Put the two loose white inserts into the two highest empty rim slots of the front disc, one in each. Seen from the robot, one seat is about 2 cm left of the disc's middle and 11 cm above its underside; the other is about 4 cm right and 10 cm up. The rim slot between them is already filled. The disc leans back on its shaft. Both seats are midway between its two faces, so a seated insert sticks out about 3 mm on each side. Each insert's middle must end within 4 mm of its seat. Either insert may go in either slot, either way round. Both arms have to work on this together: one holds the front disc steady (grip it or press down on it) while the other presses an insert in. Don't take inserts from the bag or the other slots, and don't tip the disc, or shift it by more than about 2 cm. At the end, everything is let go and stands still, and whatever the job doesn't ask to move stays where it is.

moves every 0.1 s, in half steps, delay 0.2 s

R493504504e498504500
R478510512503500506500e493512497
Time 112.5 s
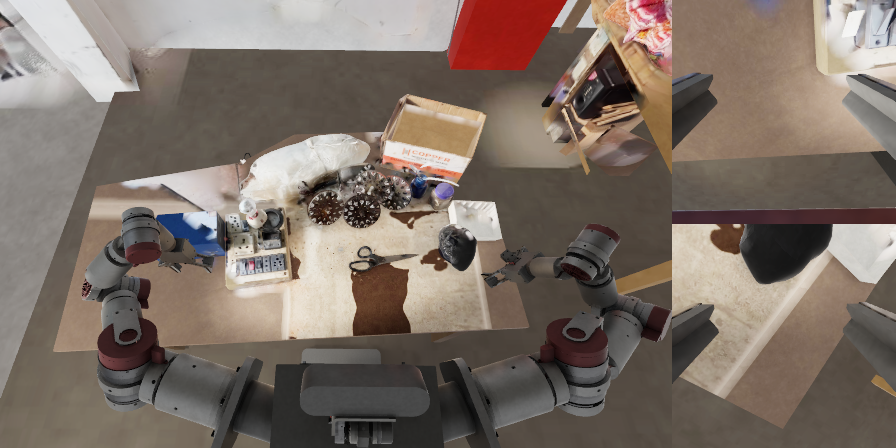C565 R631756331497595532578482560083e678714292 L399759328500600496600500499082e360710304

R450522524504496511500e486526492
R426536529505496515500e478538490
R405544535508494521500e471550485
R388550534511494524500e465560476
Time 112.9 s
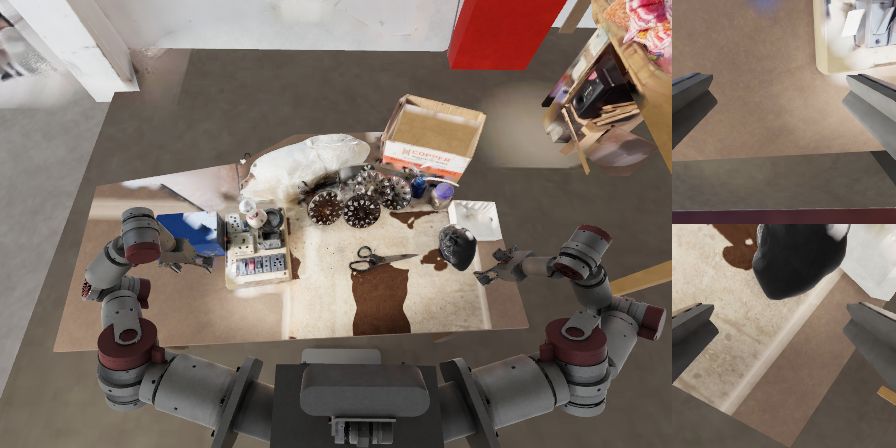C565 R623759334491594534577485562083e676717291 L399759328500600496600500499082e360710304

R378552532511496526500e459564469
R371550527513494526500e454568462
R368546522515494526500e450568451
R370540513516496528500e447566439
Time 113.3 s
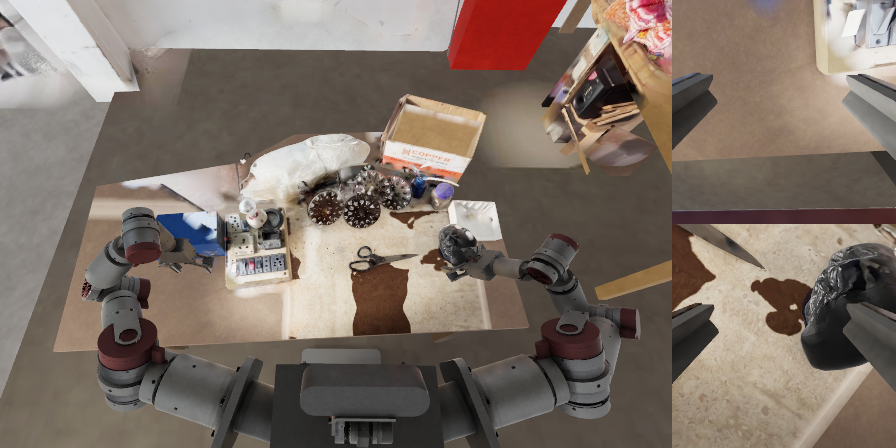C565 R595769343471586542576494565083e668731284 L399759328500600496600500499082e360710304

R375530506518498527500e445562429
R386522500517498525500e446554423
R395510494519498523500e446546421
R408502489518502521500e448538423
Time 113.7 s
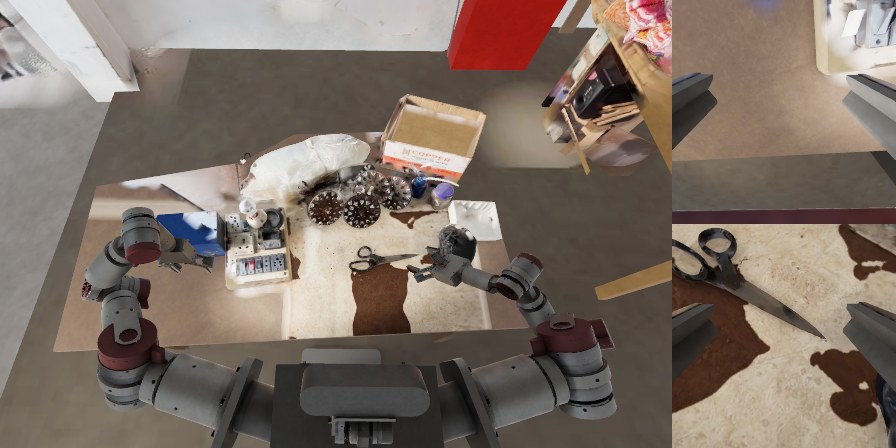C565 R572775345455574551574499567083e658742273 L399759328500600496600500499082e360710304

R422494487516502517500e453528426
R436490486515502513500e457520435
R451488489513502512500e466514443
R466488490510502508500e475508458
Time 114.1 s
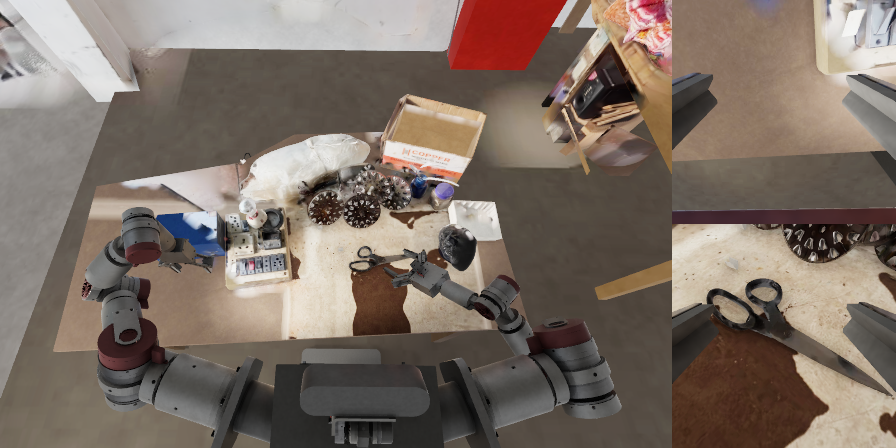C565 R553774344446559559574500567083e649749258 L399759328500600496600500499082e360710304

R483494495505502505500e485504476
Re494502491
R505502503
R507502503
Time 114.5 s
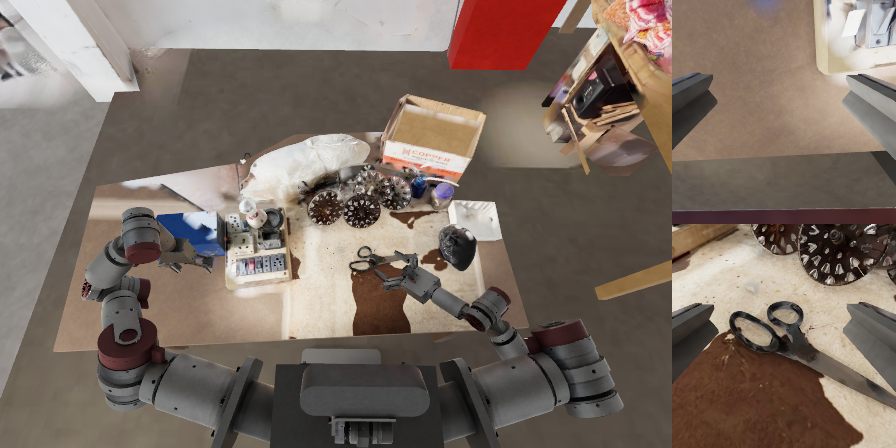C565 R546771342443552563574501567083e644751250 L399759328500600496600500499082e360710304

R507502503
R503502504
hold
hold
hold
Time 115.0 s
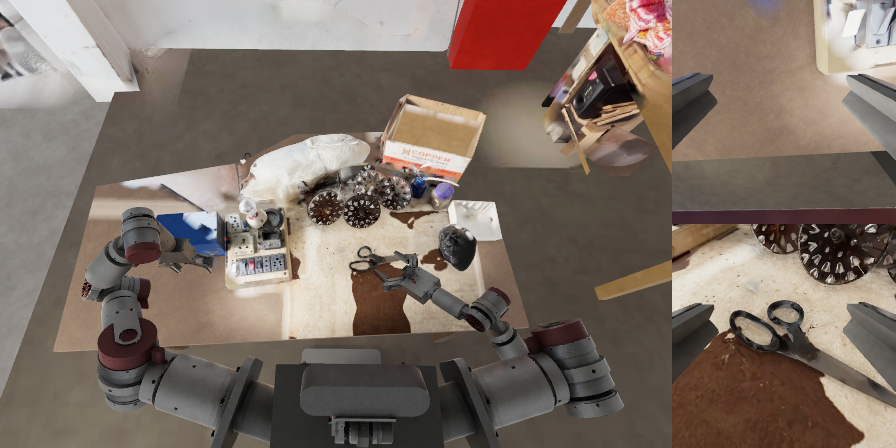C565 R546772342443553563574501567083e644751250 L399759328500600496600500499082e361711304

L505504505e505502503
L522514516502500502500e516508511
L545526532507500503500e534514520
L568536546511500504500e550520529
L589544558515502503500e567524532
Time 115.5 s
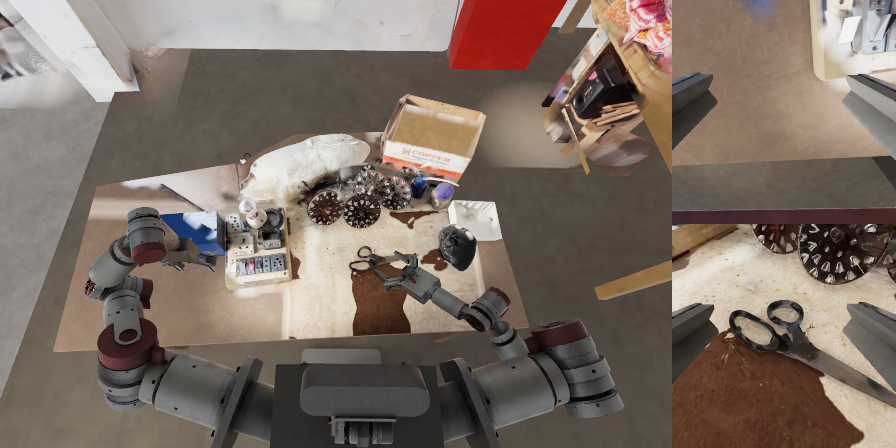C565 R546772342443553563574501567083e644751250 L403761332498600499600502500082e365712306

L610546564521506504500e582528535
L631544566527510503500e594528533
L652536566531514500500e603526529
L668522559534518497500e611522523
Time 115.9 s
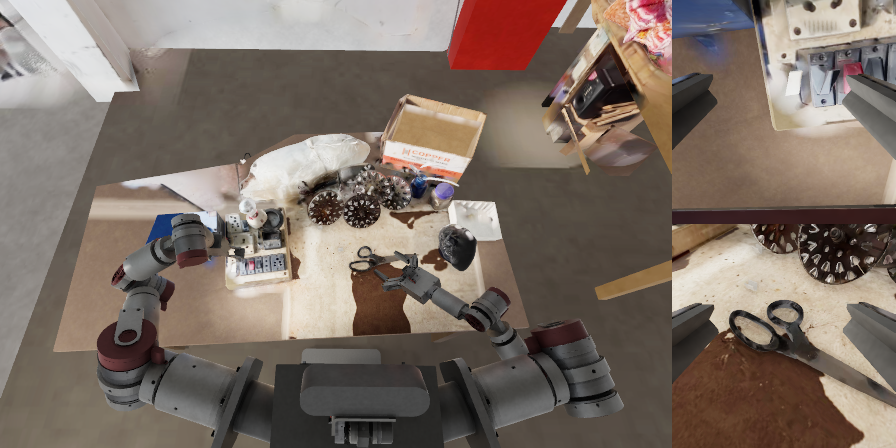C565 R546772342443553563574500567083e644751250 L424771345496599514600505498082e380717312

L681508548538522495500e611518517
L686494533539524490500e607514507
L683480517537526489500e602510500
L669470501534526487500e591506496
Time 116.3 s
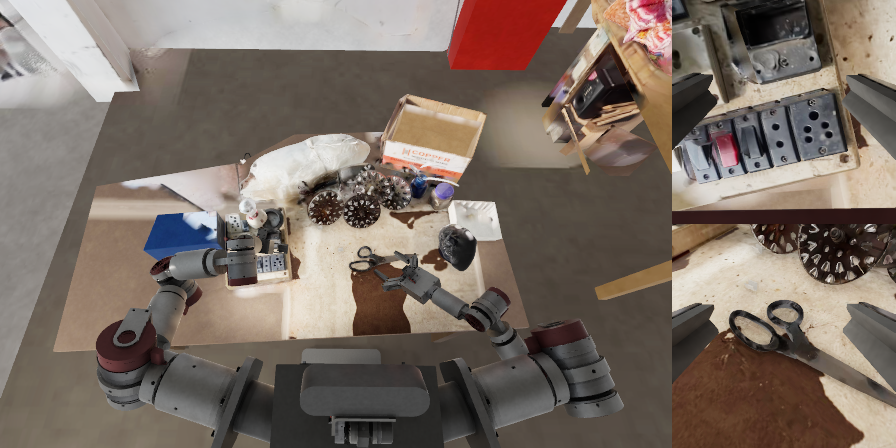C565 R546772342443553563574500567083e644751250 L460773356503592540599503486082e401721316

L647468490530524488500e576504493
L611472486522518489500e558502493
L567480489511512494500e534500495
L527492495504506497500e514500497
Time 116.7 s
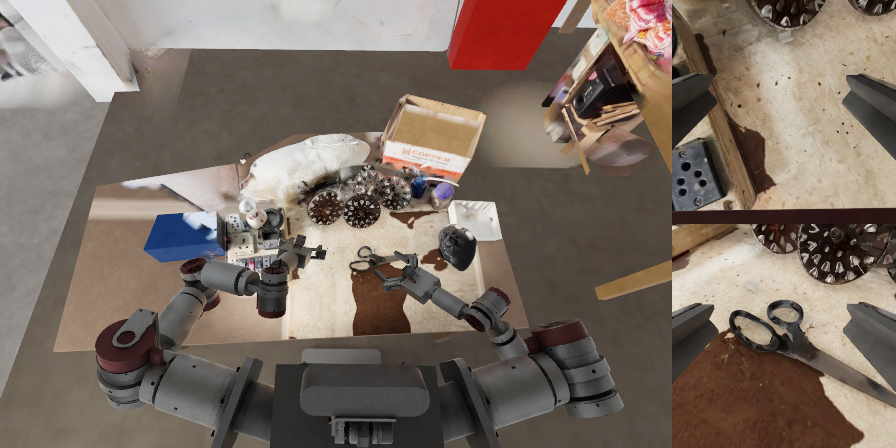C565 R546772342443553563574500567083e644751250 L487768356516582555596500472082e415722316

L508498498
hold
hold
hold
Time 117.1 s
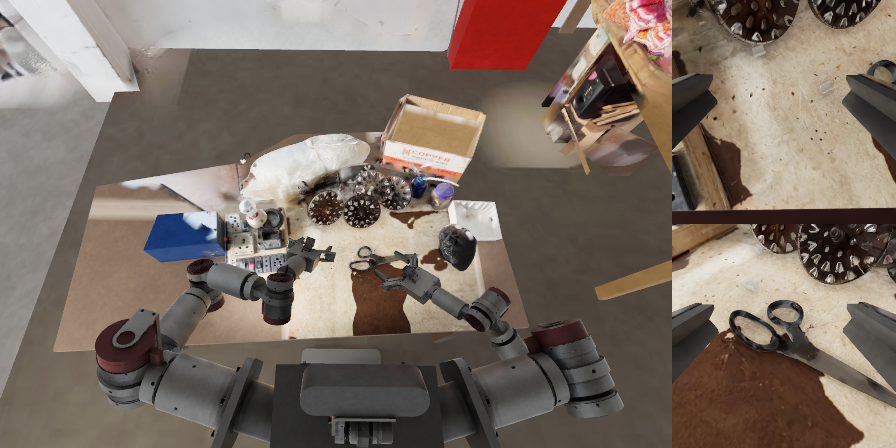C565 R546772342443553563574500567083e645751251 L493766355520579557595499468082e419722315

R491502506500492498460 L499508504506496499460
R482506514498482498460 L500514510510492500460
R485504515498484498460 L500514508508494500460
R487504517500484498474 L502514508508496498474
R481506518500480498488 L500520512510494498489
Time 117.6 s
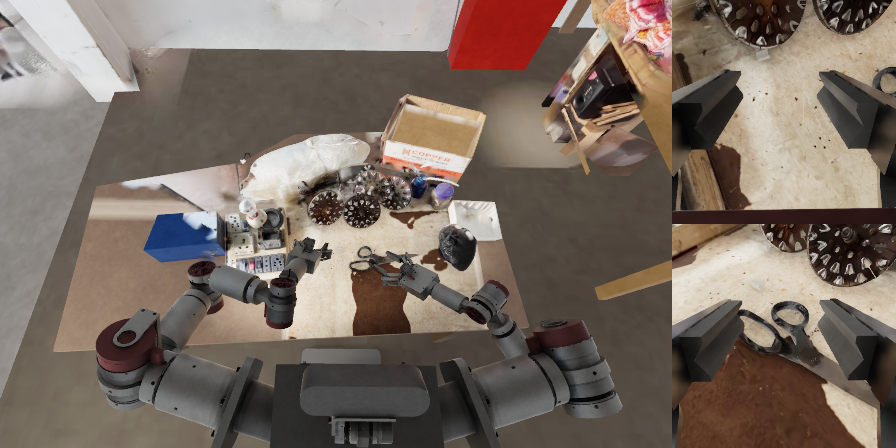C565 R545773343439554558569501572046e646750256 L493768356518577562596500472046e419723314

R480506522500478498500 L500522512512492500500
R485502517500484498500 L502516508510494500500
R487502517498484498500 L502516508510494498500
R481504516498480498500 L500520512512492498500
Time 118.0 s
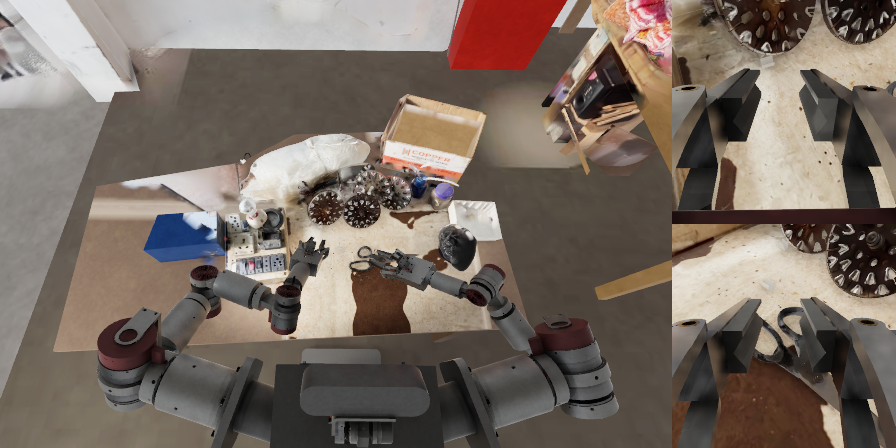C565 R541775346432555549558500581028e649748267 L493771359515572568597501476028e420726312

R480504520500478498500 L500524512512492500500
R485502517500484498500 L502518508508494500500
R485500517498486498500 L502516510510494500500
R479504516498480498500 L503520514512492498500
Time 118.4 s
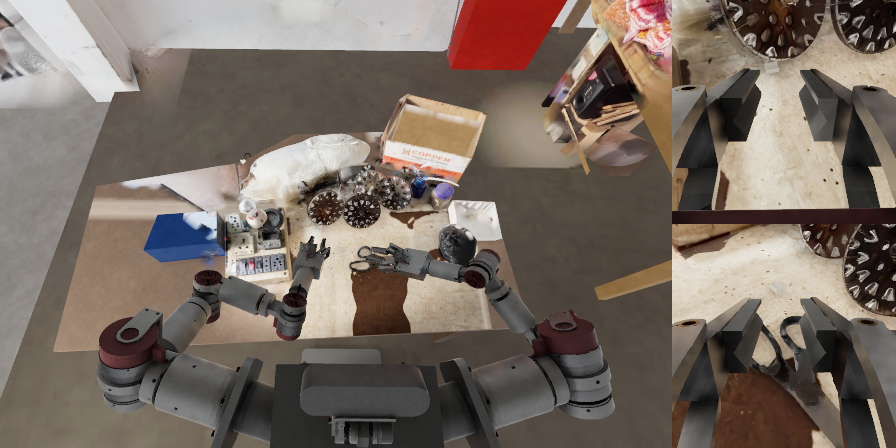C565 R537776349427557538546499589028e649746277 L493775362512566574598502482028e421729309

R477504519498478498500 L502522512512490500500
R483502516498484500500 L502516508510494500500
R483500516498484500500 L504516507510494498500
R479504516498480498500 L500520512512492498500
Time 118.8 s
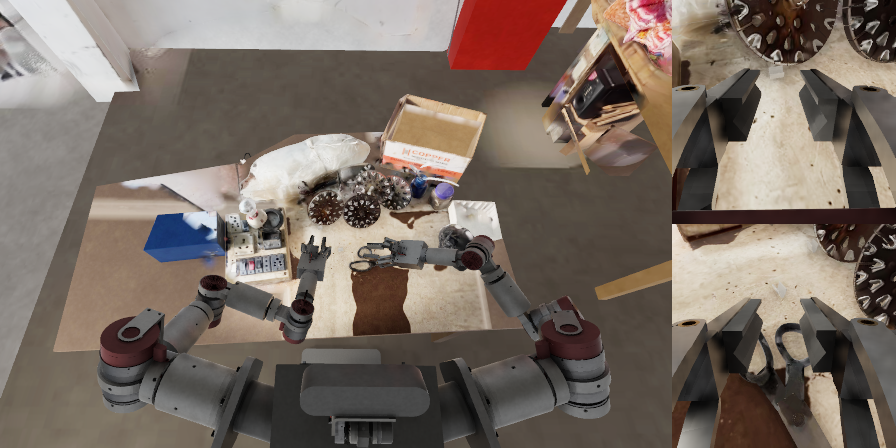C565 R534777353424559528534499594028e646743287 L493779364508559580599502488028e424731306

R475502519498480498500 L502522512512492500500
R480498514498486500500 L502516508510494500500
R482502512498484498500 L504516509510494500500
R478506514498480498500 L503520514510494498500
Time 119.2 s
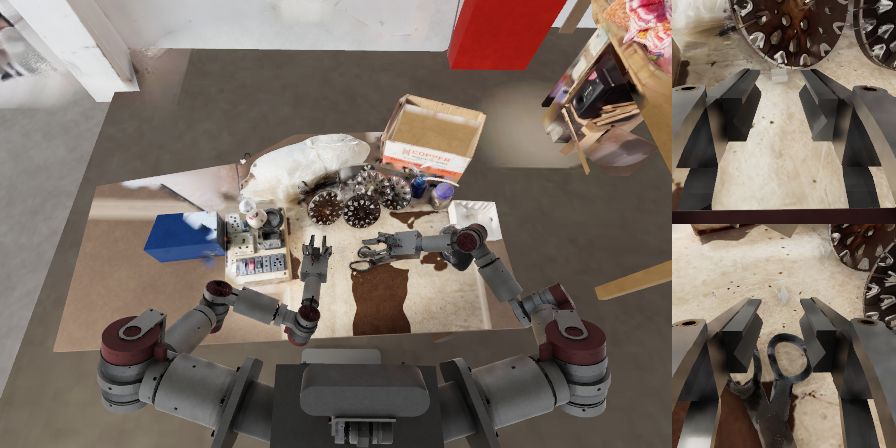C565 R531779356422560517521500598028e641740295 L493783367504552585600502495028e427733303

R475502517498480498500 L503522514512494498500
R478500512498484498500 L502518512510494500500
R480502510500488500500 L504514509506496501500
R481508508500490500500 L502510510504496499500
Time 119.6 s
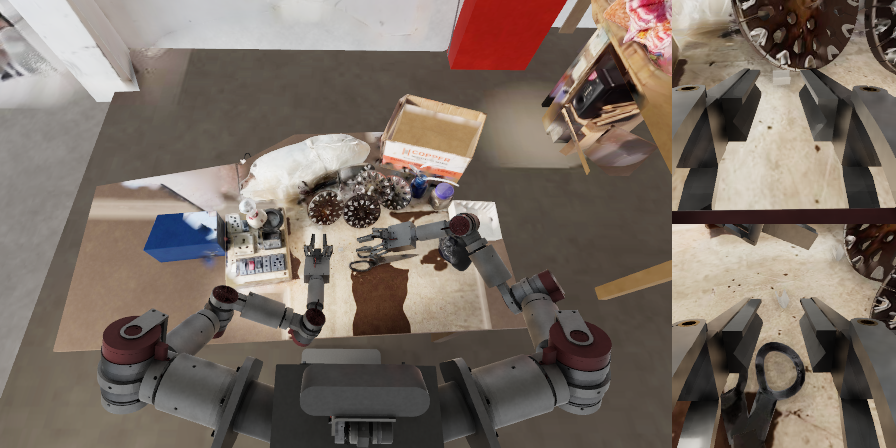C565 R527781358421562505508501600028e634737303 L493787370500545589600501500028e431734299

R481510506498492500500 L500510510504496499500
R483508505498492500500 L502510510
R484506503500494500500 L502510510504498499500
R486506503500494500500 L500508510
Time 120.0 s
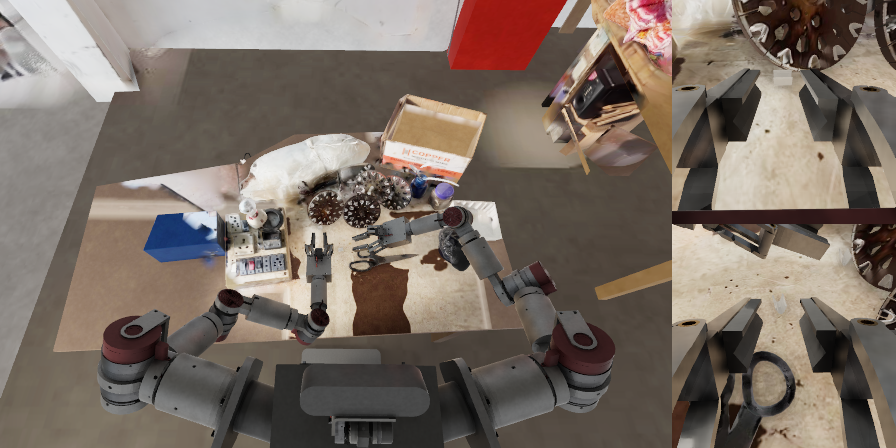C565 R524783360421562499500501600028e627734307 L493789372497542591600501503028e434734297

R488506502500494498500 L501506506e513492502
R488504502498496498500 L501506506502498500500e513492504
R490504502500496500500 L502502508
R492506502 L501502506
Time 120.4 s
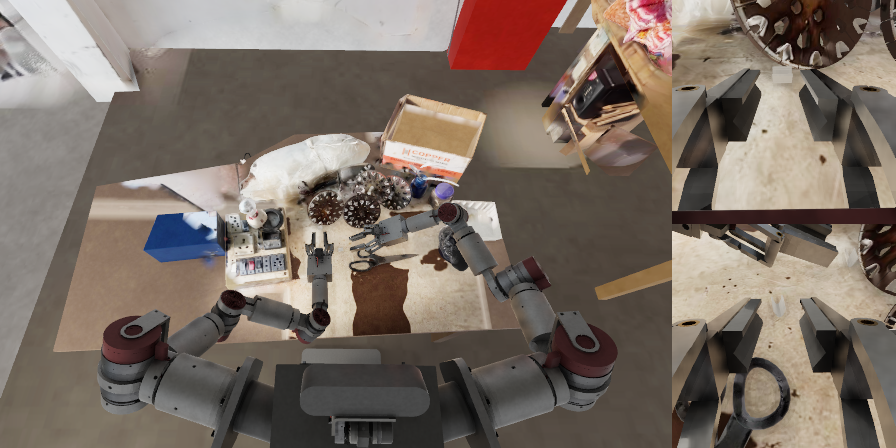C565 R521785361422562496496502600028e622732310 L493791374496540591600500504028e436734297

R492504500e481500498 L499502506
R494504499e481500498 L501502506
R494504499 L501502506502500500500
R496506499 L501502504
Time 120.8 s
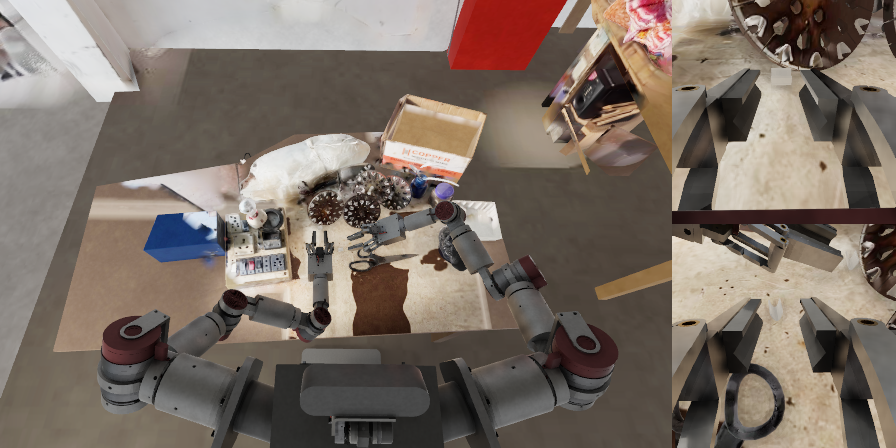C565 R520785362422562495495501600028e620731310 L493791375496540592600500504028e437733297

R496504499 L500502502
R496504499 L500502502
R496504501500498500500 L501502504
R496504501 L501502504
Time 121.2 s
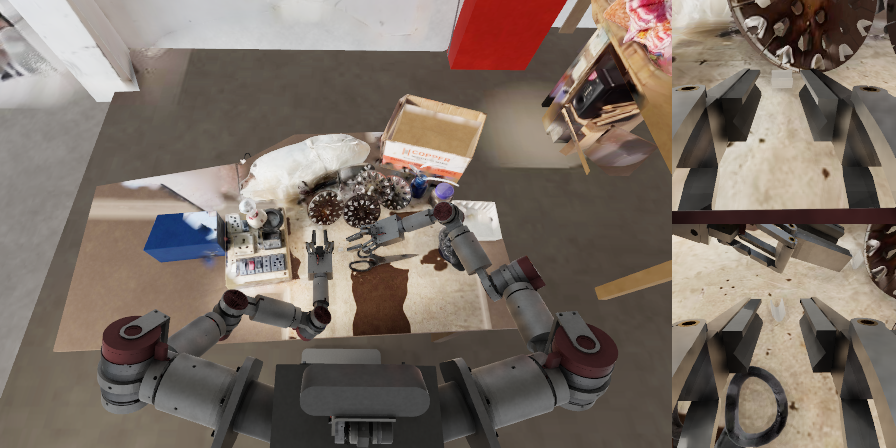C565 R519786361422562495495502600028e618731310 L493792376496539592600500505028e437733296

R496502499 L500502502
R496504499 L500502502
R496504499 L499502504e509492506
R496502501 Le509492506
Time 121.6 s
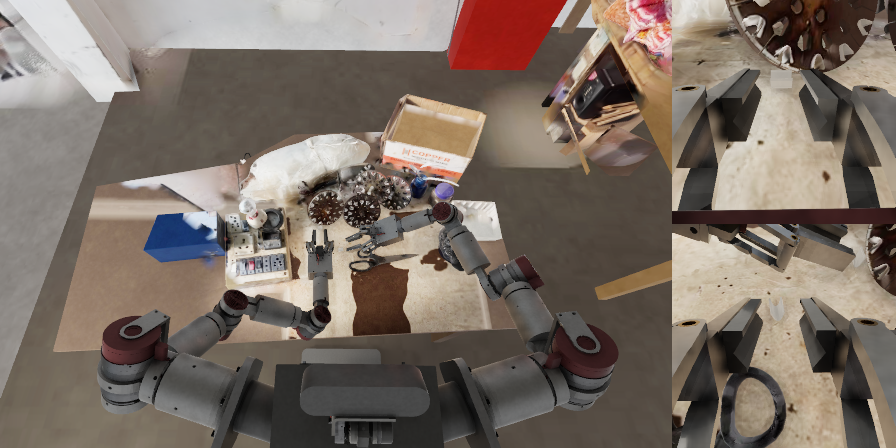C565 R519787361422562494494502600028e617731310 L493792377496539592600500504028e438733297

R496502501 L499498506
R496504501
R496504499 L501502504502498500500
hold
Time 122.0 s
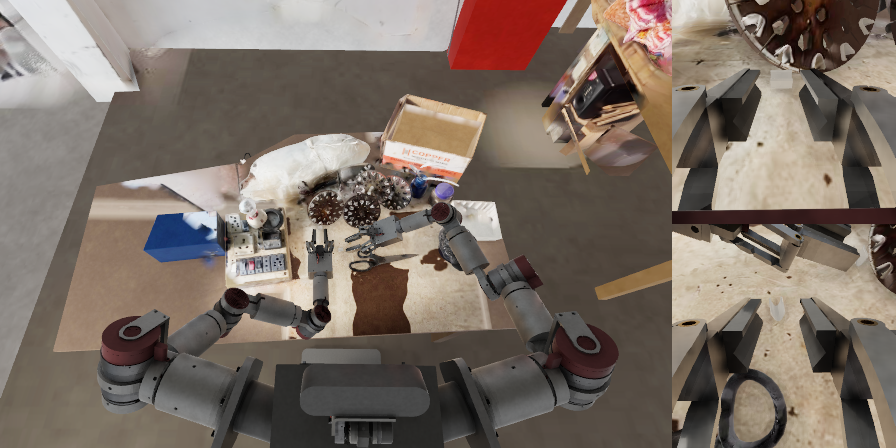C565 R518788361422562494494502600028e616731310 L493792377496539592600500504028e438732297

Re489500498
Re489498498
hold
hold
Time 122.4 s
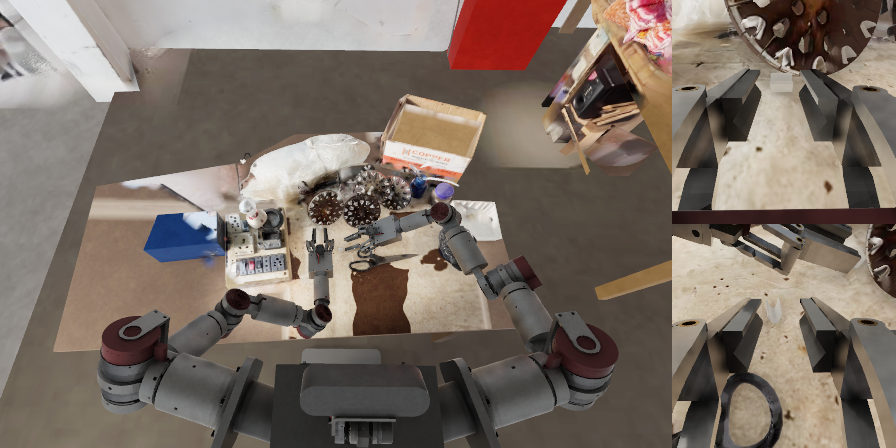C565 R517788362422562495494501600028e616731310 L493792378495538592600500505028e439732297

hold
hold
hold
hold
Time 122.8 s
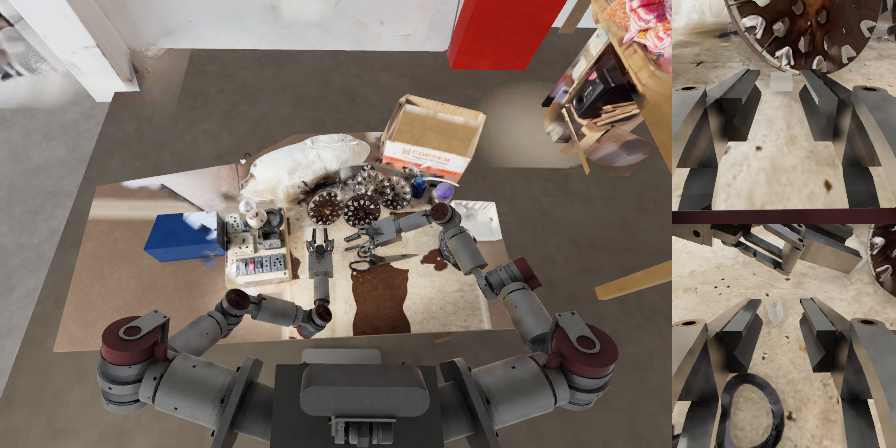C565 R517788361422562494494502600028e615731310 L493792378495538592600500505028e439732297

R498504498 L500500502
R493506497498498500500 L499502506
R493508497 L500502508
R492504500 L499502506
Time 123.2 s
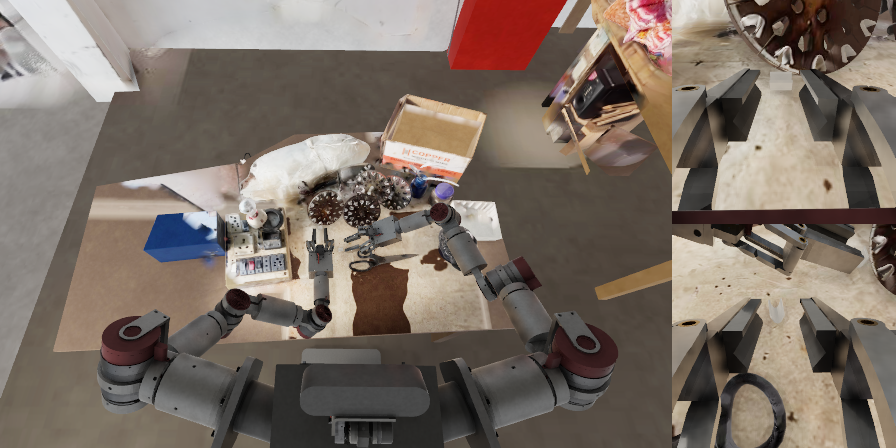C565 R517789361422562494494502600028e615731310 L493793378495538592600500505028e439732297

R494504499 L501502506
R493504497 L501502506
R496504499 L501500504
R496504499 L499500504
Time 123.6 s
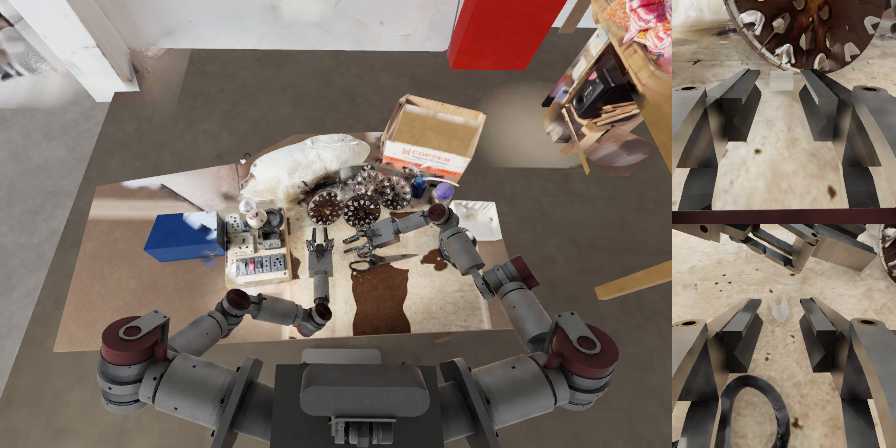C565 R516791360422562493493503600028e613730310 L493794380495539592600500505028e439732297

R496504499 L499502504
R496502499 L499500504
R498502498 L501500504e504492509
R498502498500498500500e486494501 L501500504e504492509
